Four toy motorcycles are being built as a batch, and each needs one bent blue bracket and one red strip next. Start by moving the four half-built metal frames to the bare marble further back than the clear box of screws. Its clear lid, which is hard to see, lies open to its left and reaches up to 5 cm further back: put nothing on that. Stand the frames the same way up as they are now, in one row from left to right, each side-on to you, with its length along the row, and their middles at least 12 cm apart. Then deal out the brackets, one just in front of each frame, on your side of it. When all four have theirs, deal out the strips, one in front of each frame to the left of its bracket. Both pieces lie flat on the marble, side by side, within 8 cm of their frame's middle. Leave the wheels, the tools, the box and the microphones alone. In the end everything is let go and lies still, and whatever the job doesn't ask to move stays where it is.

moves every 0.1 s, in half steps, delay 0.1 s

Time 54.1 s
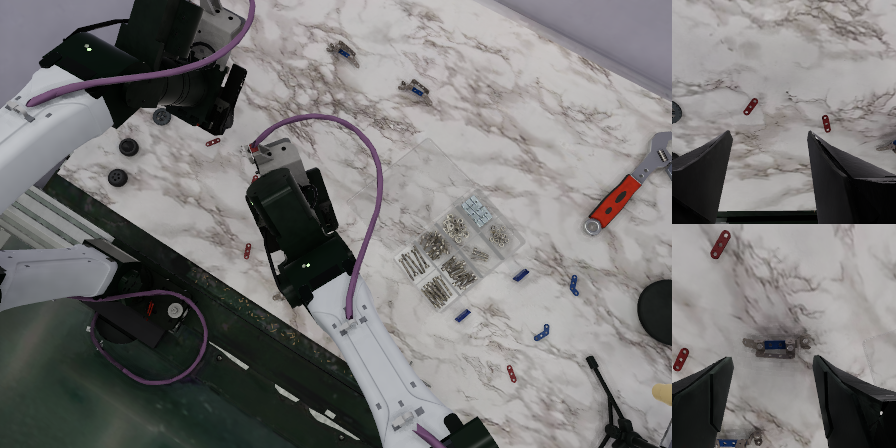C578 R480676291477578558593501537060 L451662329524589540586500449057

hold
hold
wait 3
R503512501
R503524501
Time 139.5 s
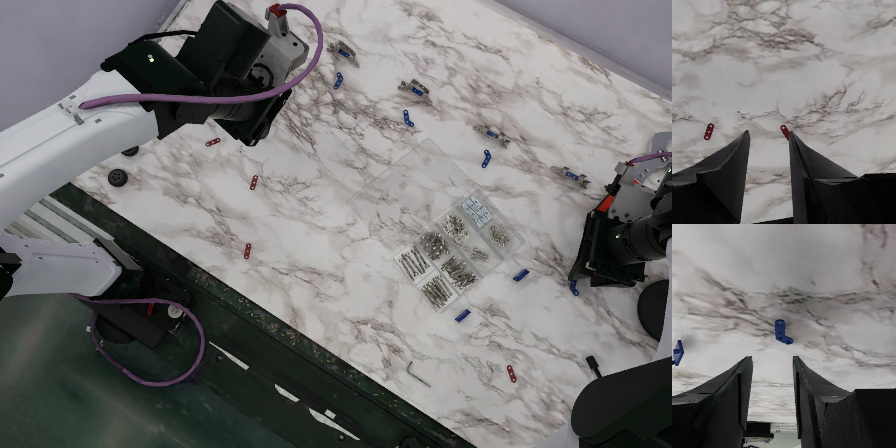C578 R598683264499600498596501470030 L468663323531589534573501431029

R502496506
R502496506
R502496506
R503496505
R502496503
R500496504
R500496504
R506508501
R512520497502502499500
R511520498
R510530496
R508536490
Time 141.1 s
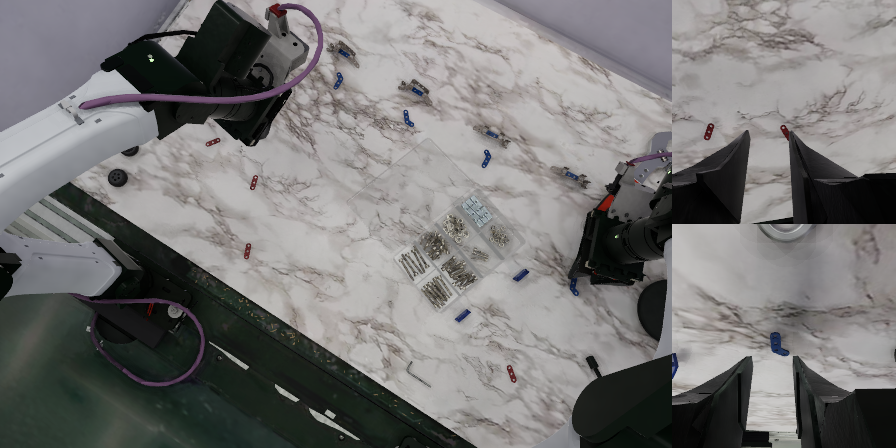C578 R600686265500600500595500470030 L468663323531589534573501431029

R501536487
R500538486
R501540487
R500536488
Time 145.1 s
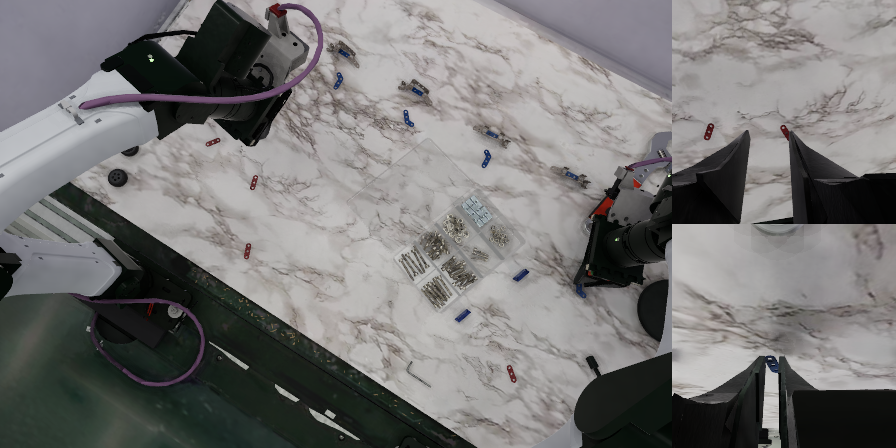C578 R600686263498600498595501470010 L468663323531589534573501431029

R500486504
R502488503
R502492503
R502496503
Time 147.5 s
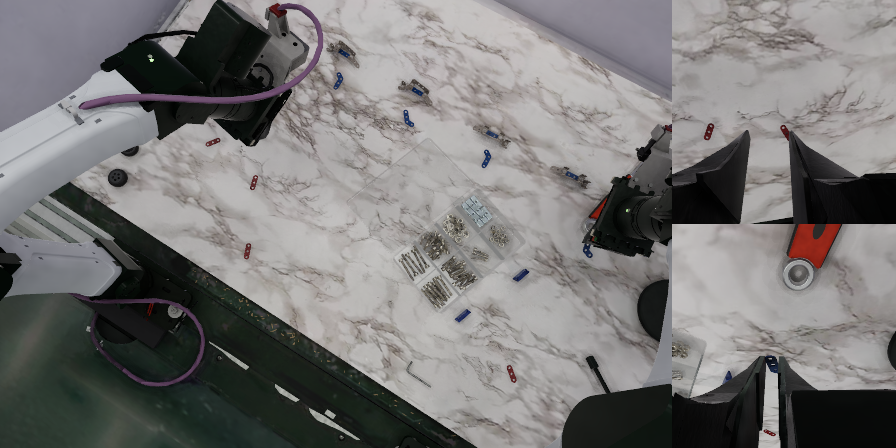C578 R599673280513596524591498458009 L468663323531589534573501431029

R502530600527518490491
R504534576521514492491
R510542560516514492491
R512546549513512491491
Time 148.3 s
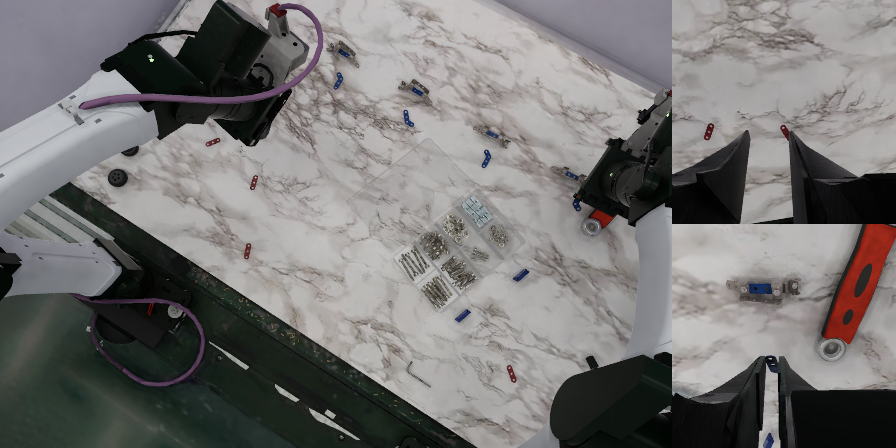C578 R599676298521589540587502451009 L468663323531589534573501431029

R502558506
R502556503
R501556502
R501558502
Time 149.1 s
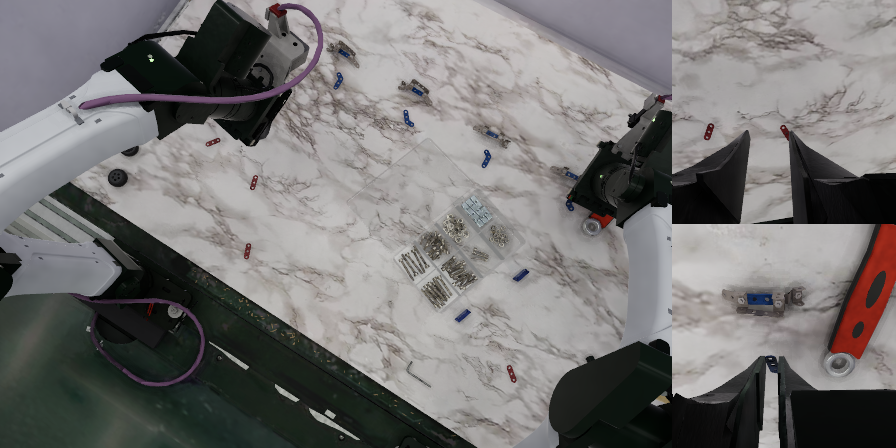C578 R599681299521589541587502450009 L468663323531589534573501431029

R500540500
R500540500
R499540498
R498538497
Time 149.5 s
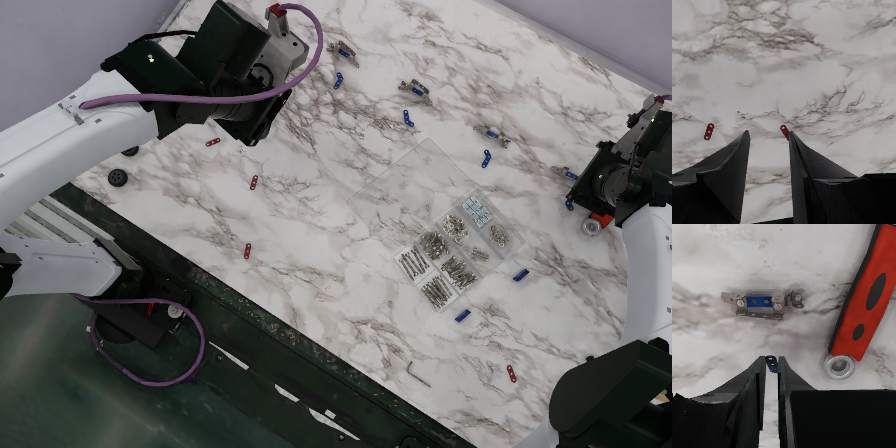C578 R600682299522588541586502450009 L468663323531589534573501431029

R498526497
R500510500
R503496505
R504494502
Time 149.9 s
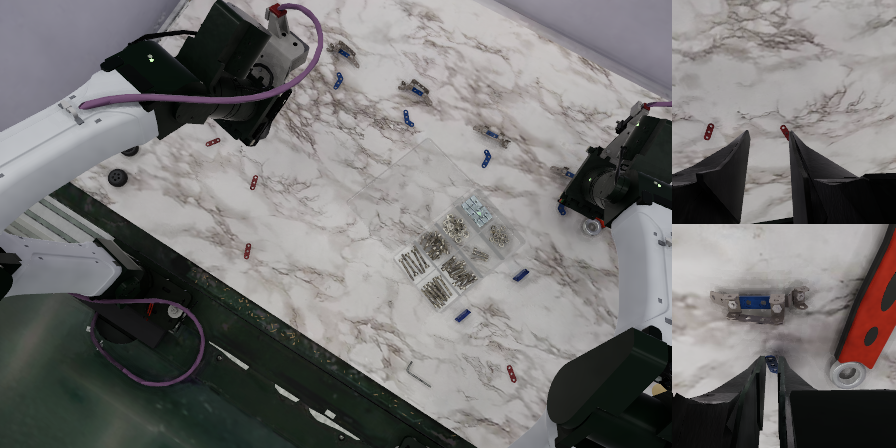C578 R599687299522590538586501449009 L468663323531589534573501431029

R502494503
R502494503
R502494503
R502494503
R502494503
R502496503
R502496503
R502496503
R502496503502500499522
R502496503502500499522
R499498498500500500519
R498500494
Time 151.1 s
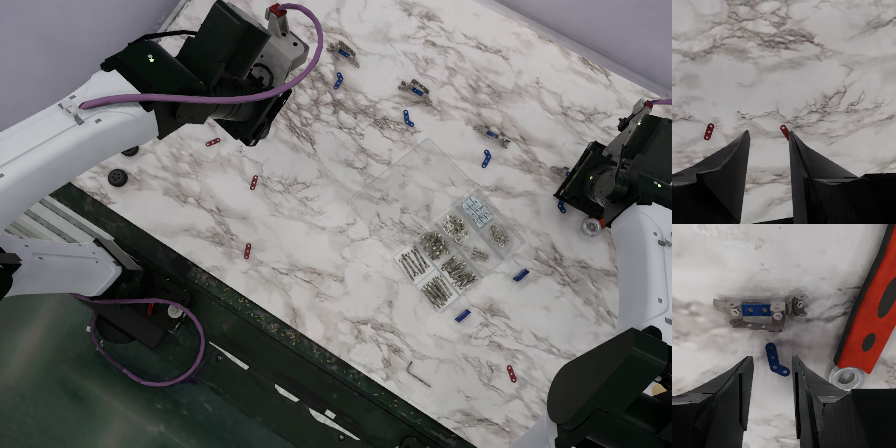C578 R600686300523589540586501449029 L468663323531589534573501431029

R497500492
R496500490
R497500492
R497482492 L488508503496506505500
R497464492 L474514507494510509500
R494436487 L450526511487518518500
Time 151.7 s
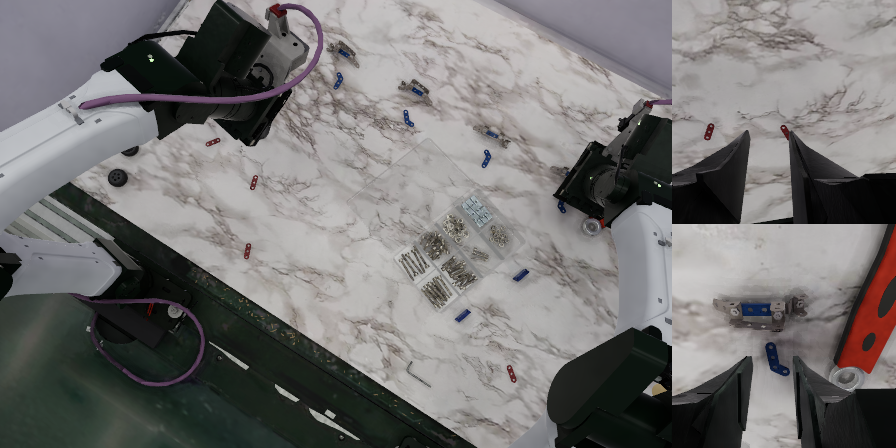C578 R599686299523589539586501449030 L468663324531589534572501431029

R494406487502498499500 L430538514481526526500
R487392473505496497500 L420548513477530531500
R479386459508494497500 L418548510477534531500
R470402441508494497500 L423548506477536531500
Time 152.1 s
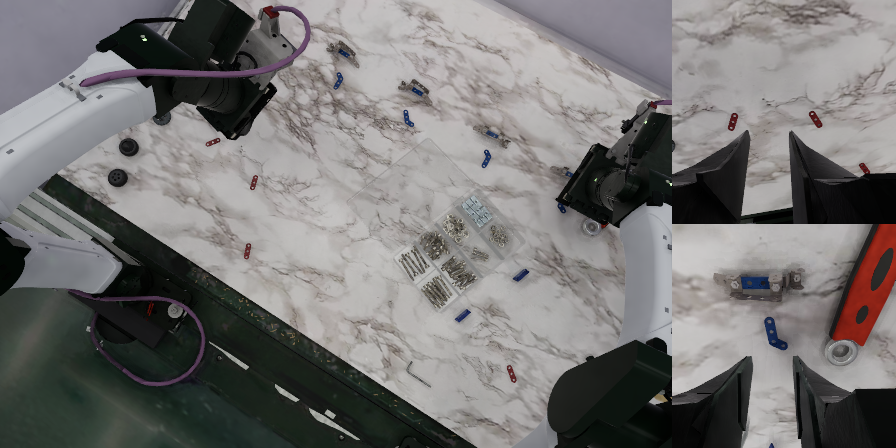C578 R598679296522590537586500449030 L459668327524594525566503425029

R460432423503492498500 L425548505476538532500
R456462416500492500500 L434554504474540533500
R458476420500492500500 L440558503472542534500
R461474428504492500500 L453554497476538532500
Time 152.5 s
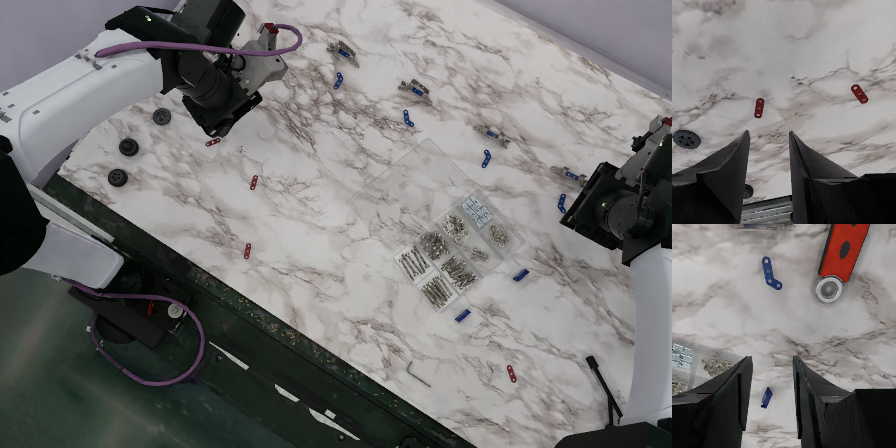C578 R592670283522590537586500450030 L449676328513598512553503416029

R462468434508490497500 L465548497479534530500
R465464437511490498500 L473528496485524521500
R466464443511490498500 L481512496491516515500
R476474463508492497500 L485502495492510510500
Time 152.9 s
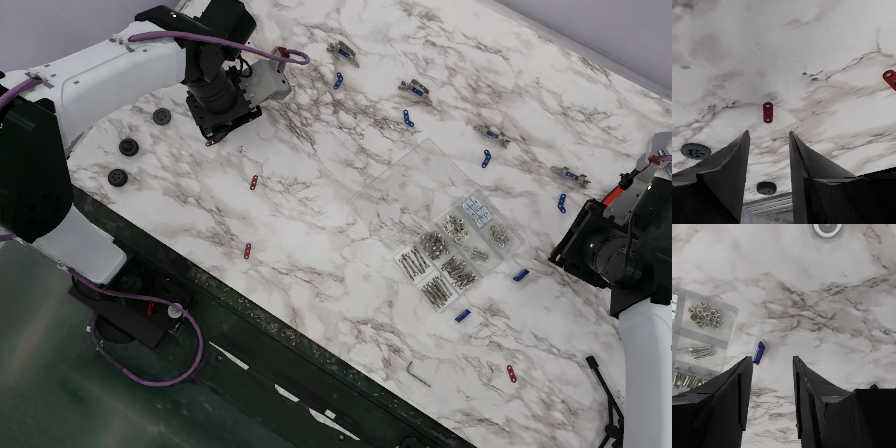C578 R585667270522590537587499451030 L445683329504600502541501409029

R480480468506492498500 L487498494494506509500
R482488471504492500500 L488500493493504507500
R478492466503492501500 L487502491493504507500
R482486471504492500500 L490504492494502506500
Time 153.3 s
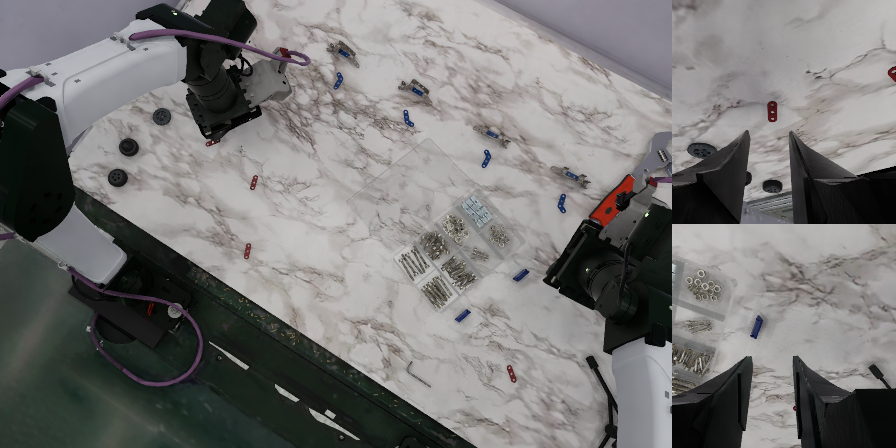C578 R581664263522590538588499452030 L445682329502600502538501408029

R486486483504492500500 L491502494496502505500
R488490484503494501500 L495500496
R488496484501494502500
R485498481499494503500
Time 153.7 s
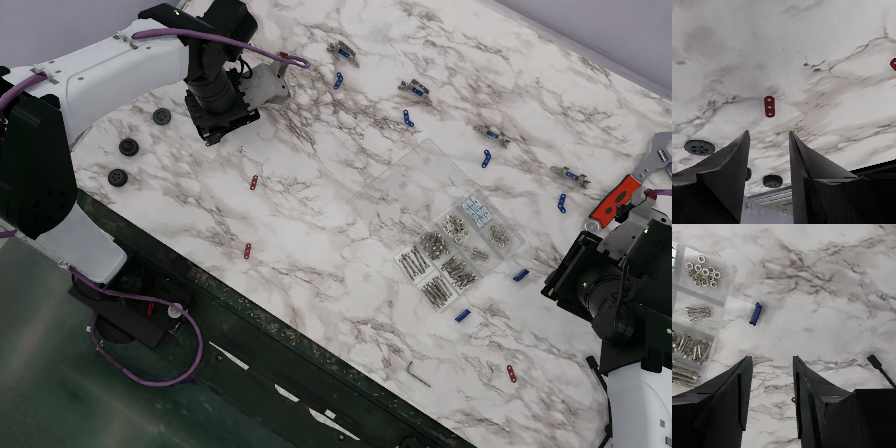C578 R580663261522589540588499453030 L444683328500600500538500407029

R487494480501494502500
R487492480501494502500
R485494481499494503500
R488498484499494503500
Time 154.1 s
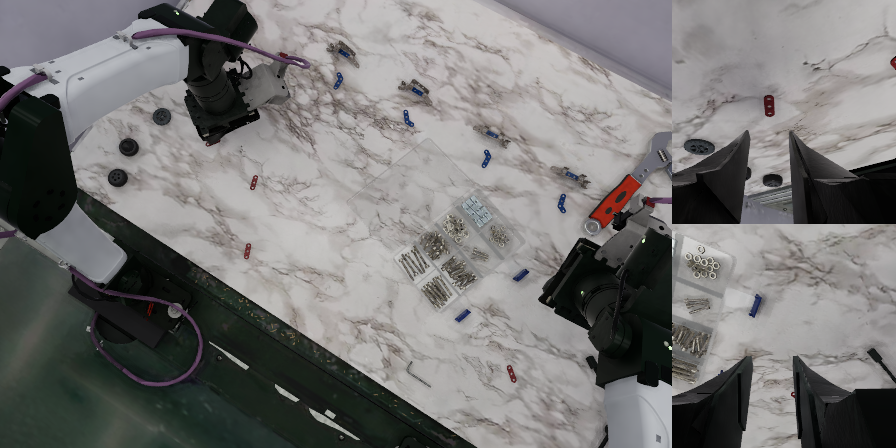C578 R579662258523588541588499453030 L444683328500600500537500407029

R491500489499494503500
R492504491498494504500
R493502493499494503500
R494500494499494503500
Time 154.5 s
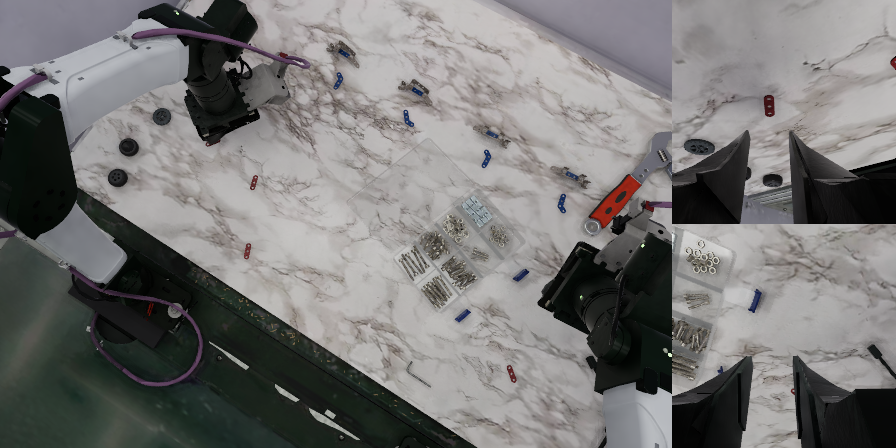C578 R578662257522589541588499453030 L444683328500600500537500407029

R494500494499494503500
R495498496
R498500497
hold
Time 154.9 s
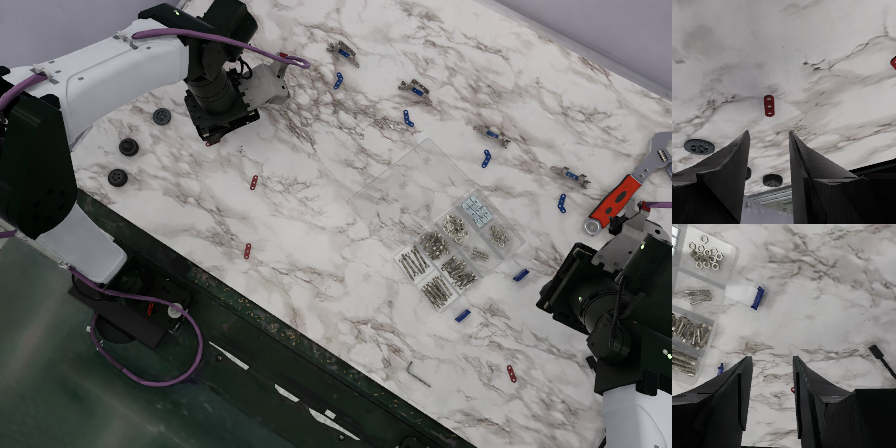C578 R578662257521589541589500455030 L444683328500600500537500407029

hold
hold
hold
hold
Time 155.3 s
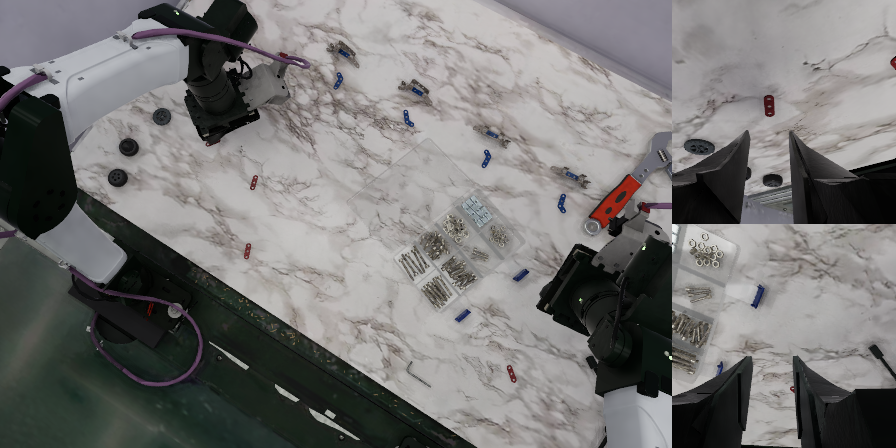C578 R578662257520589541590500456030 L444683328500600500537500407029

hold
L497514499
L496526500
L494526499
L493534497
L491538494
L492540495
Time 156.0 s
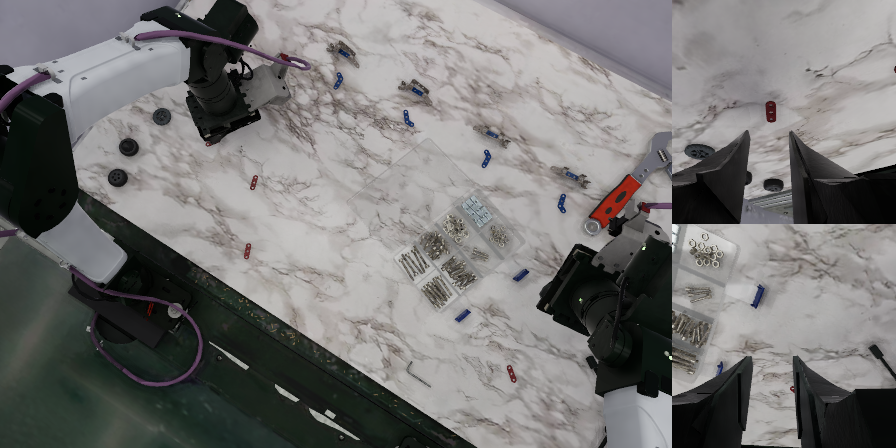C578 R578662257520589541590500456030 L444684329500600501537500407029

L492532495
L493530497
L493528497
L492528495
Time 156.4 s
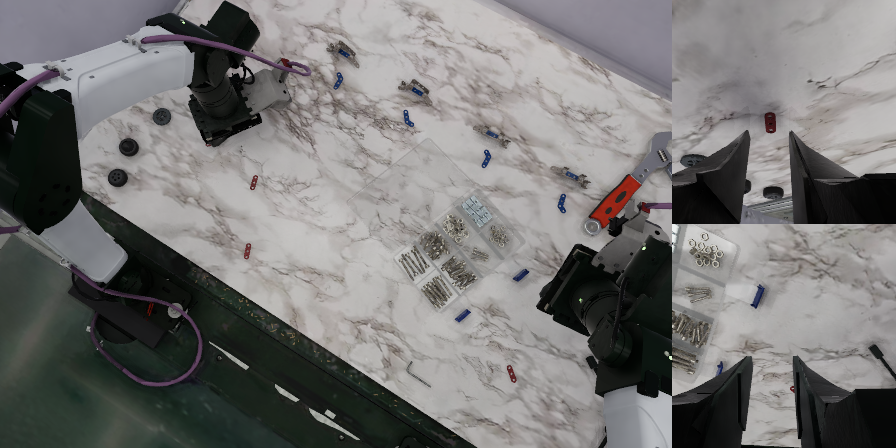C578 R578662257520589541590500456030 L444687329500600501537501407029

L491530494
L491532494
L492528495
L492522495
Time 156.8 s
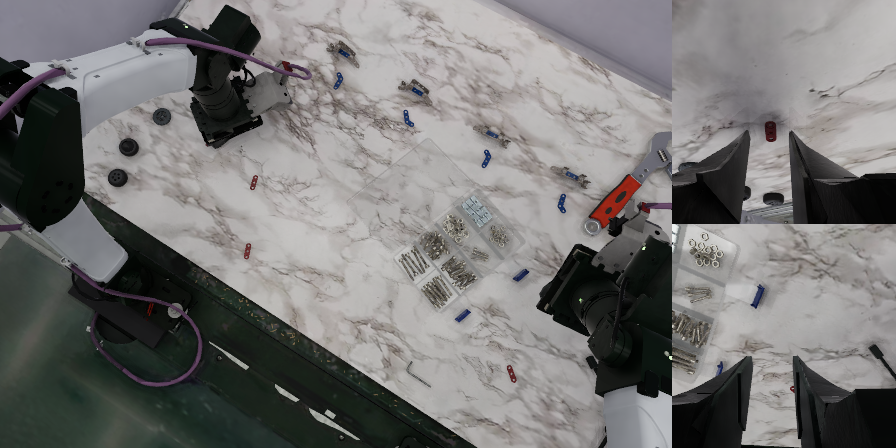C578 R578662257520589541590500456030 L444690328500600501537500407029

L492518495
L491514494
L491514494
L490514492
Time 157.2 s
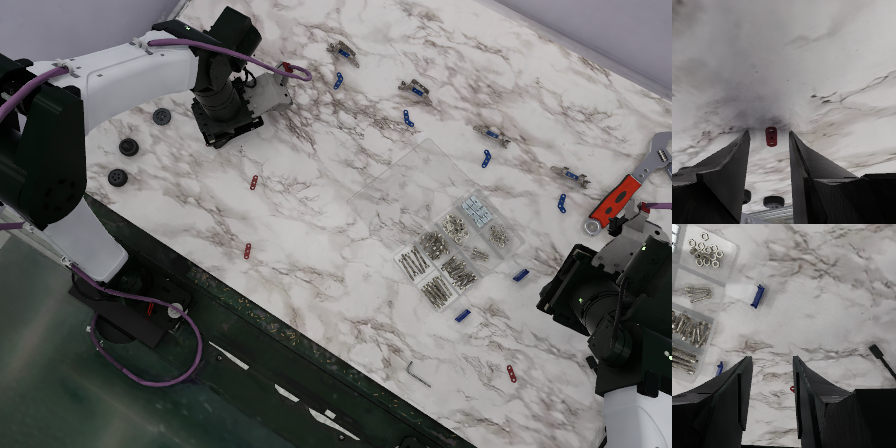C578 R578662257520589541590500456030 L444690329500600501537501407029

L491512494
L491512494
L491512494
L491512494
L491512494
L491512494
L491512494
L491512494
L491512494
L491512494
L491512494497500502470
L491512494497500502470
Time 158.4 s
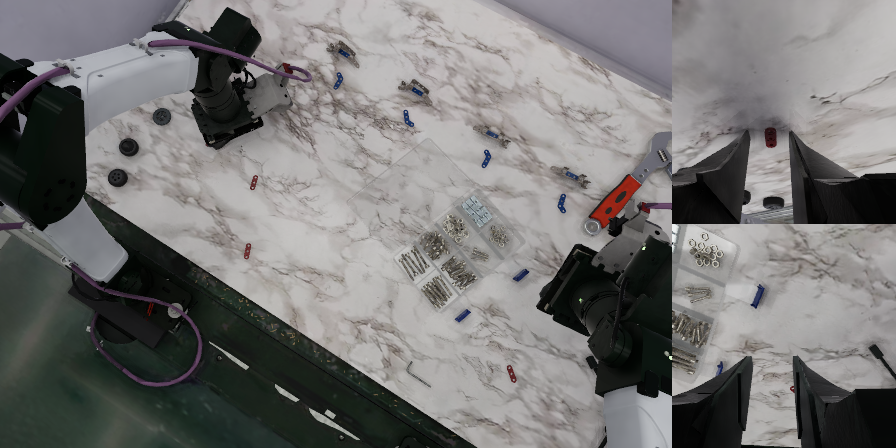C578 R578662257520589541590500456030 L444691328500600500538500407024

L492510495498500501481
L493510497498500501493
L494510499498500501493
L493510497498500501493
L494496499
L493482497
L494470499
L494456499
L494456502
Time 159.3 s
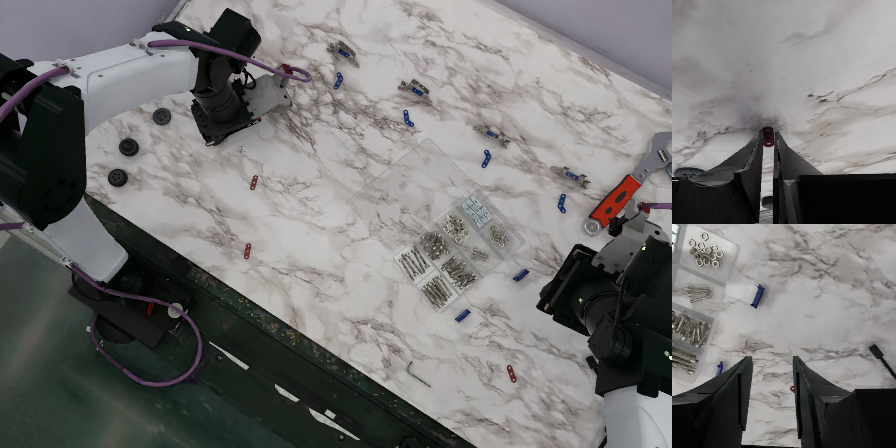C578 R578662257520589541590500456030 L444691328500600499538499407008

L498458504
L503464508
L504466507
L505466508505500497492
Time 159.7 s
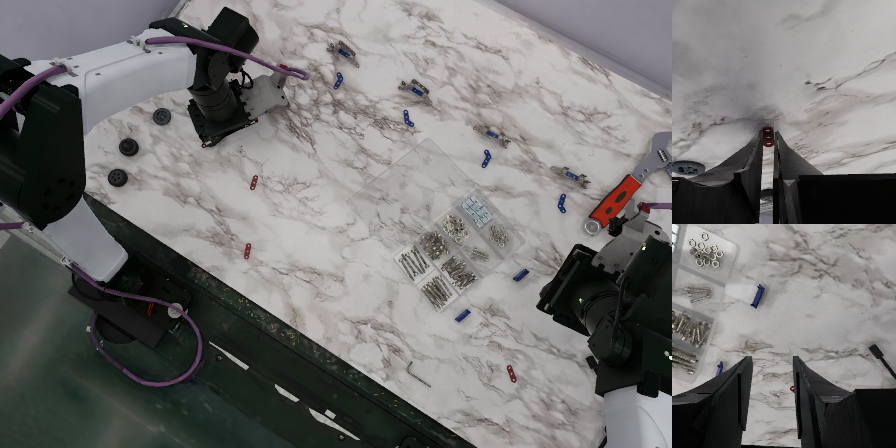C578 R578662257520589541590500456030 L442690327499600497538498407008

L506466510506500498492
L506468510508500497492
L504478507
L500492500
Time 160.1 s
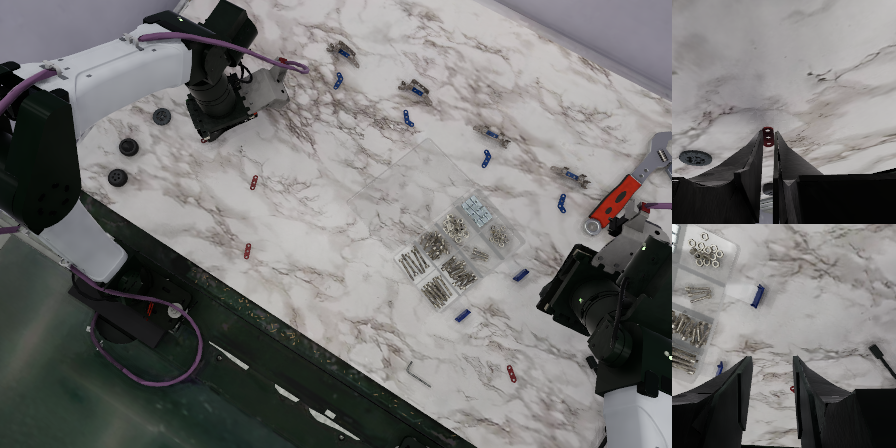C578 R578662257520589541590500456030 L443686328500600500538500407008

hold
L499504498
L502504499
L502504499
L502504499
L502504499
L502504499
L502504499
L500504500
L499504498
L503488501501494497492
L506474501503488493492
L524458515509478487492
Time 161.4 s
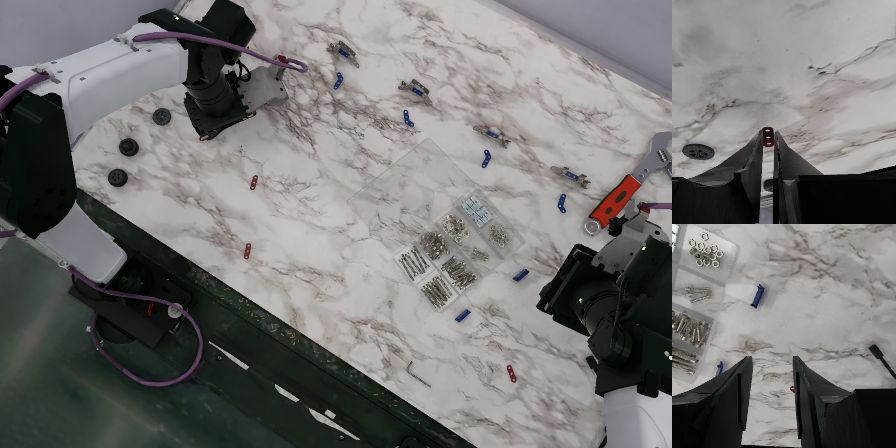C578 R578662257520589541590500456030 L443685328500600501538501408008

L543442530514470481492
L563442543518466476492
L575452547518466476492
L581470545514468477492
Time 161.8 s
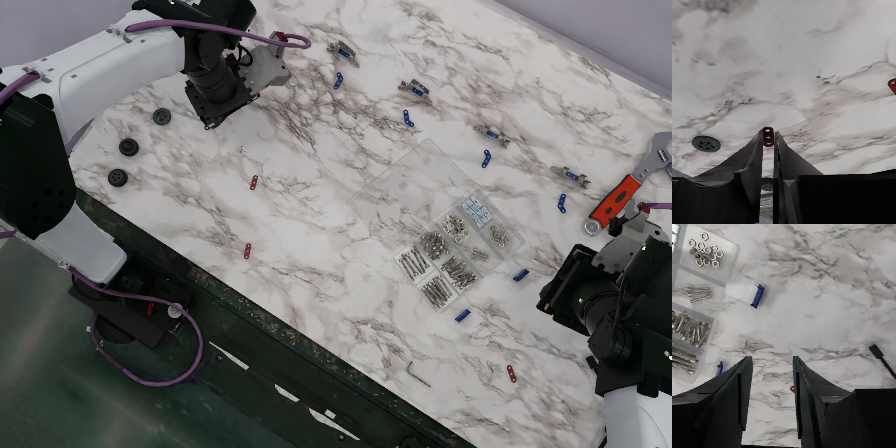C578 R578662257520589541590500456030 L447679333504600507549504413008

L588484546512470478492
L591498549510470479492
L590506552510470479492
L590502556514470477492
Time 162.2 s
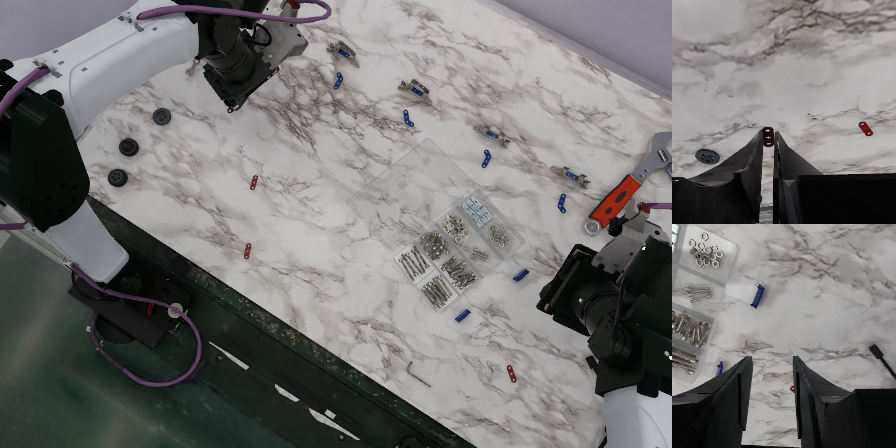C578 R578662257520589541590500456030 L458676340510598514560506420008

L594498561515470476492
L593496564515470476492
L594496566517470478492
L594498566517470478492
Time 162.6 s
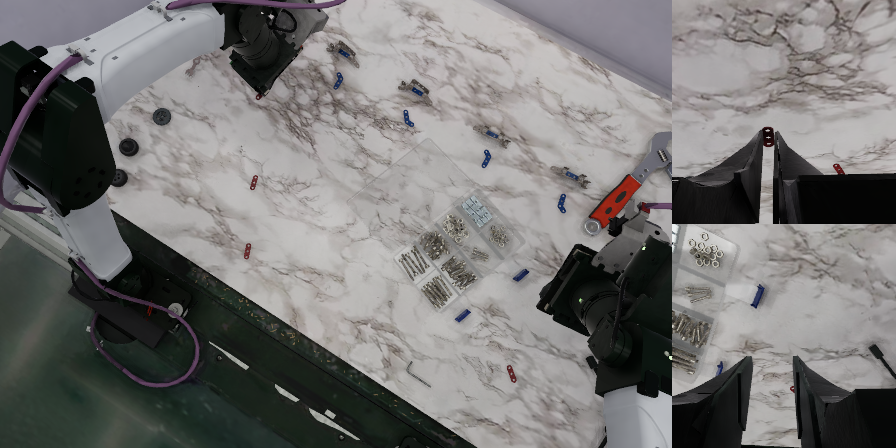C578 R578662257520589541590500456030 L471676348516596522571504429008

L591498565517468478492
L590502566519468478492
L587504565519468478492
L566504551515476483492
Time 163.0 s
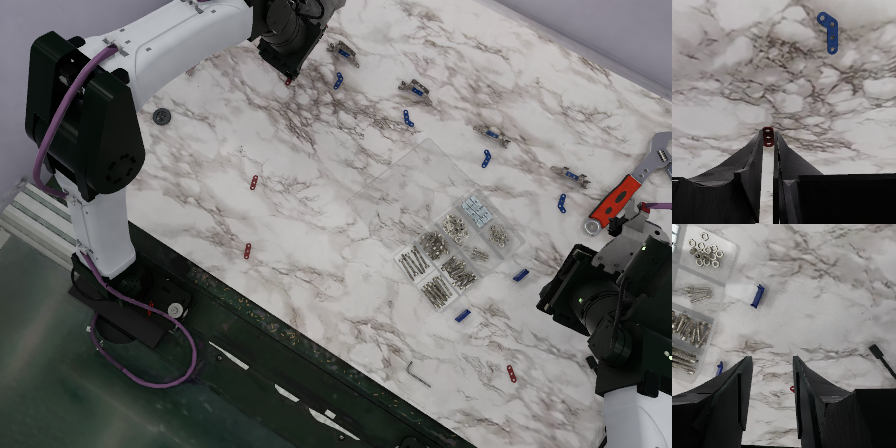C578 R578662257520589541590500456030 L481677354520594529578503438008

L555512545514480484492
L546518542513482487492
L543522541513484487492
L541520538514486489492
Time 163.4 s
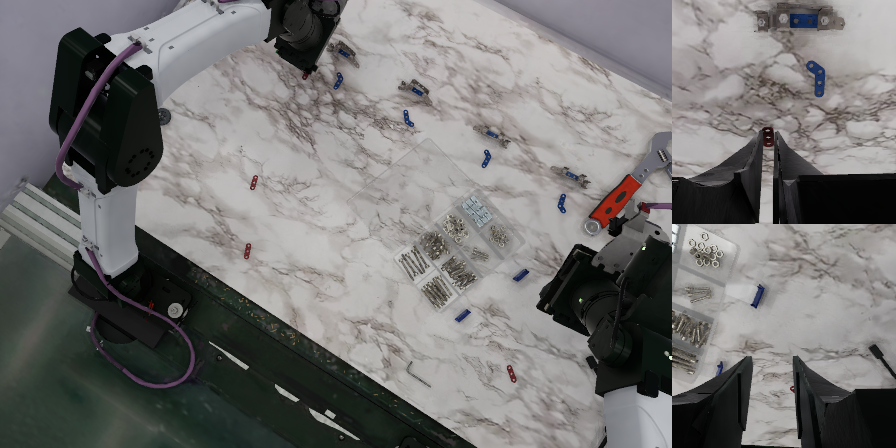C578 R578662257520589541590500456030 L487680358521592533583501445008

L534518531512490490492
L529512527512494490492
L525514524511496491492
L517518520507496493492
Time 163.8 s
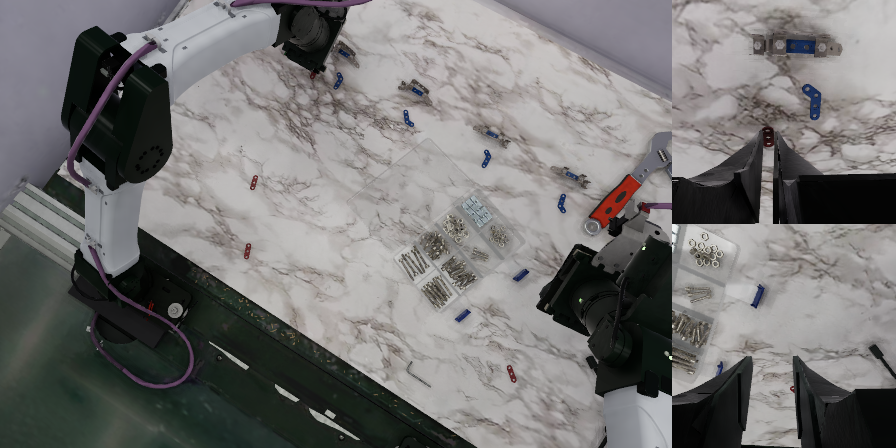C578 R578662257520589541590500456030 L490682361522591536585501447008

L514526515507496496492
L511530510505496497492
L508534509505496497492
L510528508
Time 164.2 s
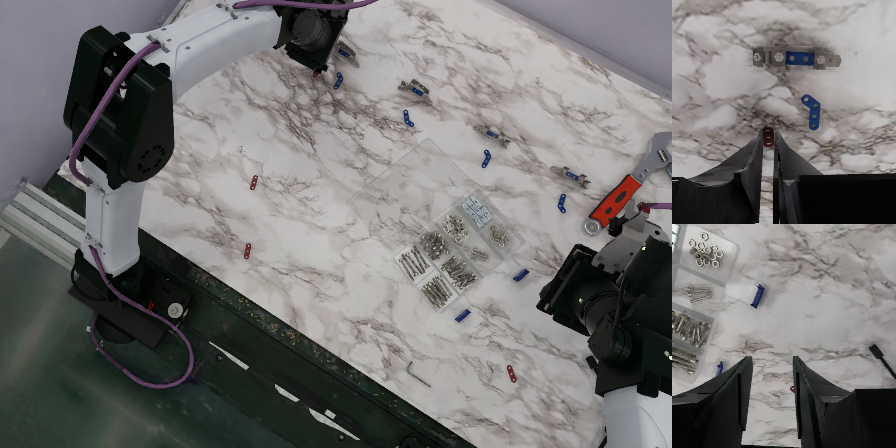C578 R578662257520589541590500456030 L491684362523590538585500448008

L511522510
L511516510
L511512510
L510512508
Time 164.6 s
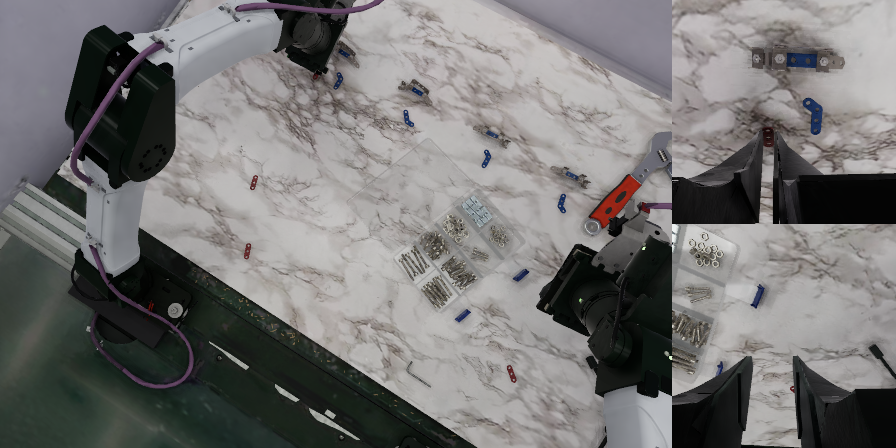C578 R578662257520589541590500456030 L491685362523590538586500448008

L510512508
L508512505
L505510504
L502504503
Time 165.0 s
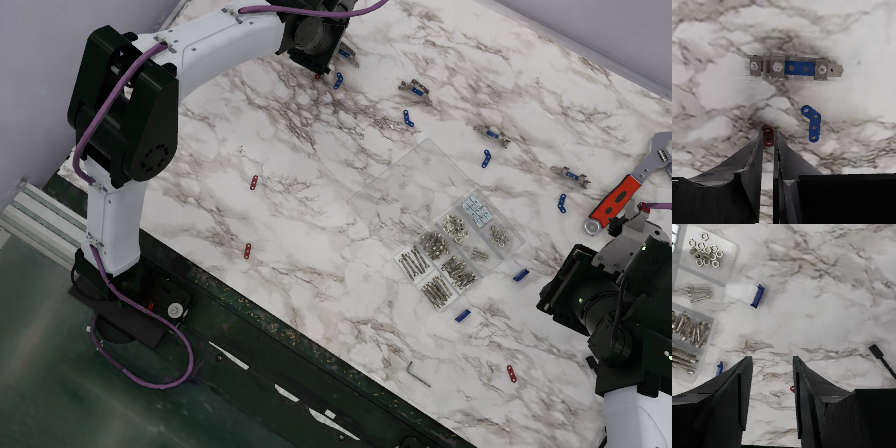C578 R578662257520589541590500456030 L492687362523589539586500449008

hold
hold
hold
hold
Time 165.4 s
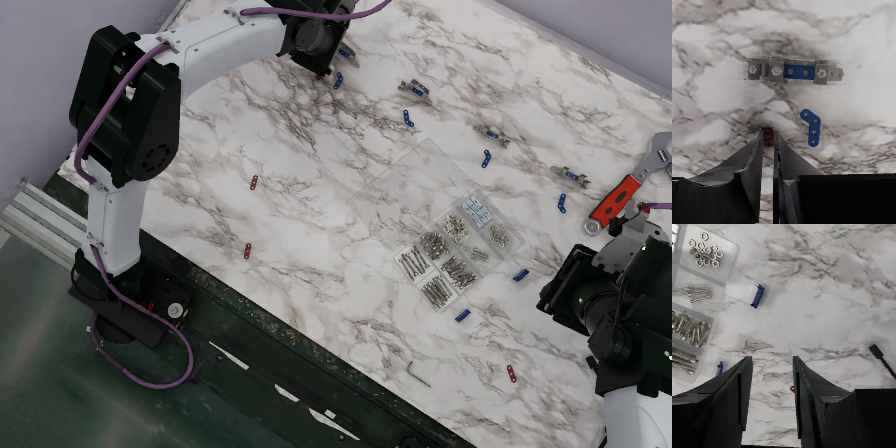C578 R578662257520589541590500456030 L492687363523589540586500449008

hold
L500498500498500501522
L500498500498500501522
L500498500498500501520
hold
L500494500
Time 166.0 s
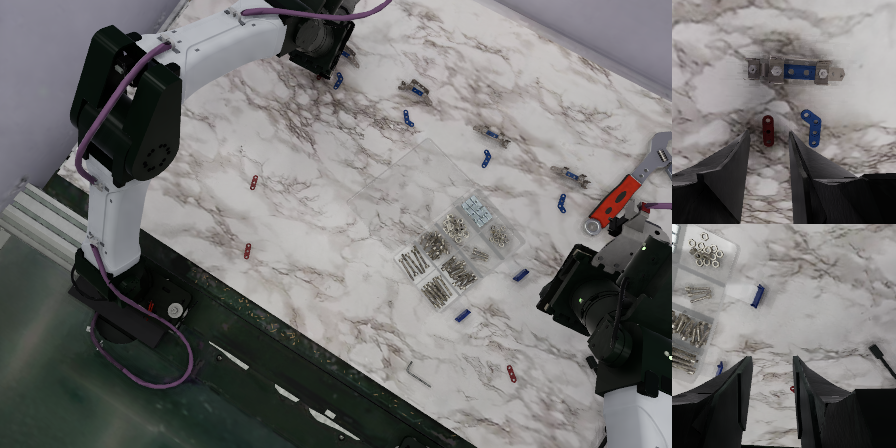C578 R578662257520589541590500456030 L492688363523589540586500449029

L500494500
L500496500
L499480498
L500464500
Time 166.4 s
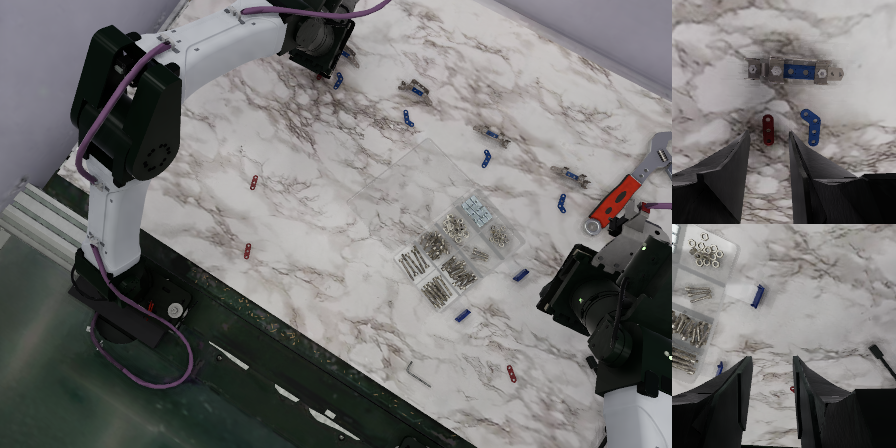C578 R578662257520589541590500456030 L492687363523589539586501449029

L494442490494496502500
L486426478486492504500
L470432453481488507500
L458446430478488510500
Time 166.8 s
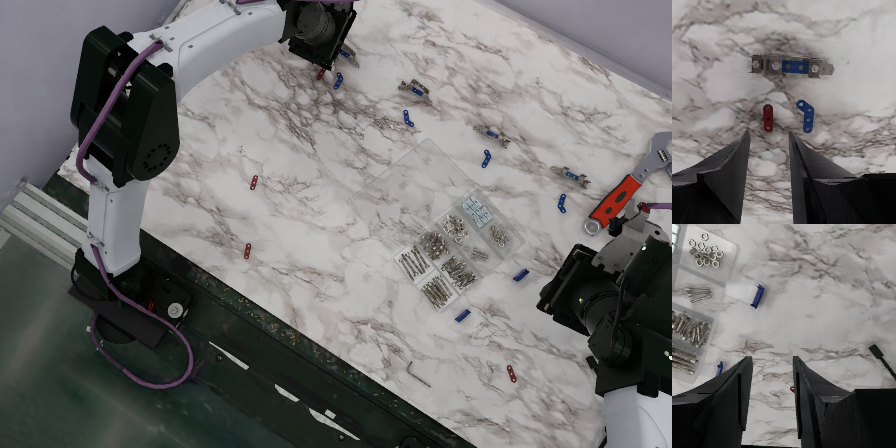C578 R578662257520589541590500456030 L493680363521590538587500451029

L444470408476488511500
L438474399479488508500
L441476400483488506500
L448478403483490504500
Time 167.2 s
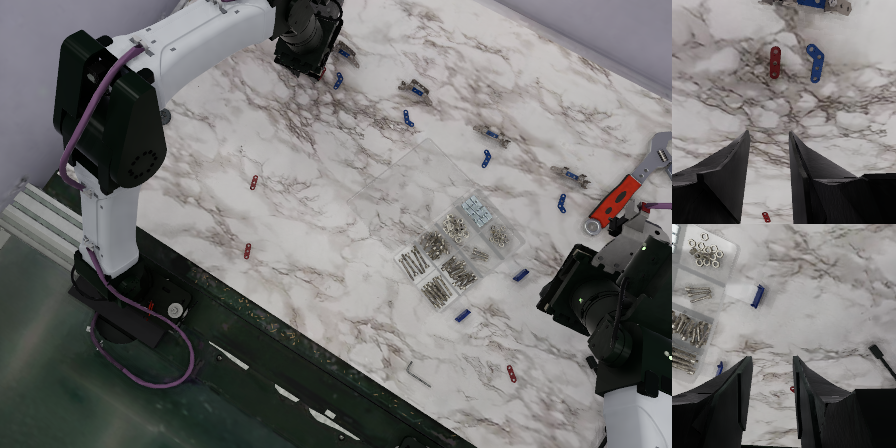C578 R578662257520589541590500456030 L485678352514595529590500456029

L451482408485490502500
L451486408483490504500
L450488406483490504500
L451488405483490504500
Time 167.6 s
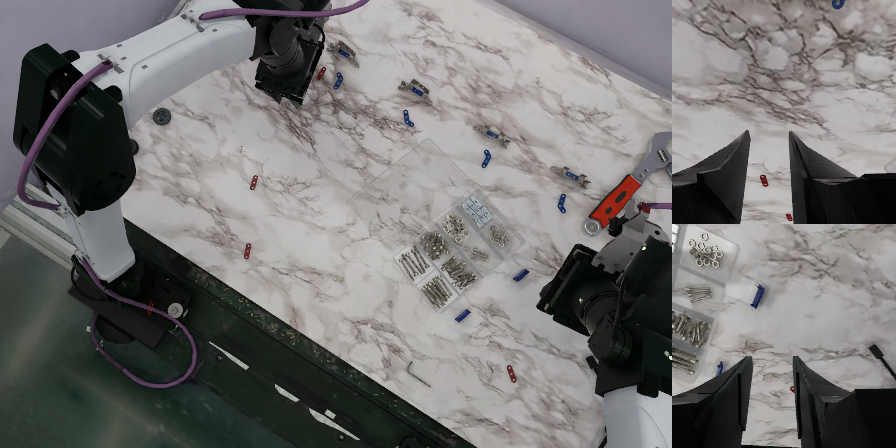C578 R578662257520589541590500456030 L477677340508597522592501461029

L452490403482490502500
L451490401481490503500
L451494401481490503500
L451498405482490502500
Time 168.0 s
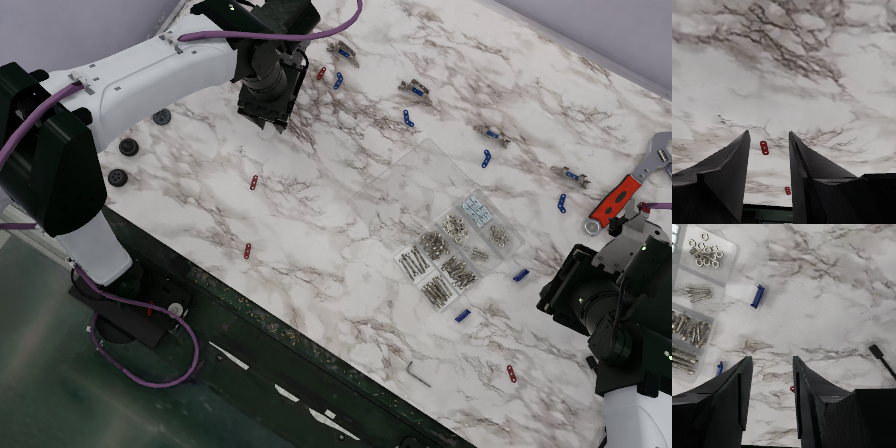C578 R578662257520589541590500456030 L469676327504599515594501467029

L463498424487492501500
L470506434487492501500
L476510444487494501500
L474516445484494501500
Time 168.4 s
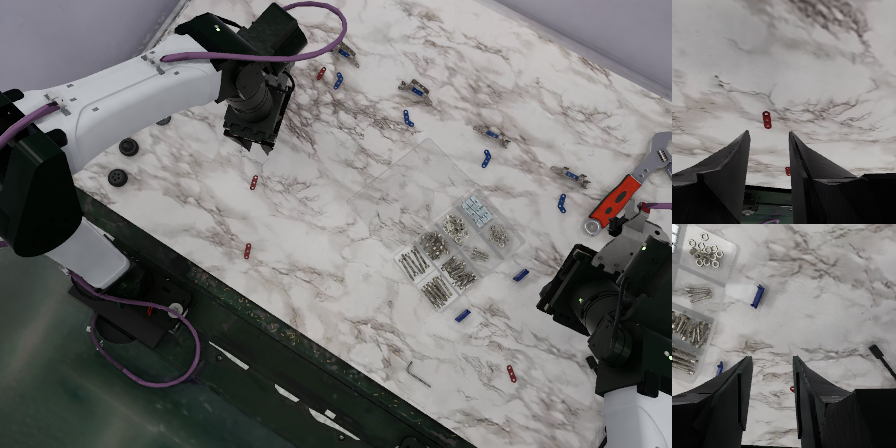C578 R578662257520589541590500456030 L465677319502599511595502470029

L477514449486494500500
L483506459490496499500
L487506465492496498500
L492508472492496498500
